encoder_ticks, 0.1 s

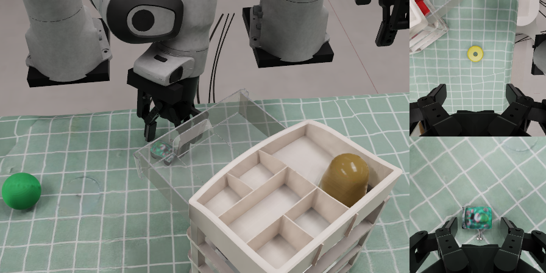R joints 42 8 -7 -161 -70 161 99, 274 -56 25, 25 -21 -95, -64 -77 0, 63. L joints 0 -40 -1 -154 1 112 46, 321 248 300, -5 3 -100, -100 3 5, 85. Camera 843 -58 689, -65 8 -75, 13 99 0
2530,2139,1971,220,1254,3885,3174,63,2047,1597,2036,292,2058,3323,2566,85

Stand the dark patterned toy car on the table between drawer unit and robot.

2529,2108,1977,207,1294,3873,3133,63,2047,1597,2036,292,2058,3323,2566,85
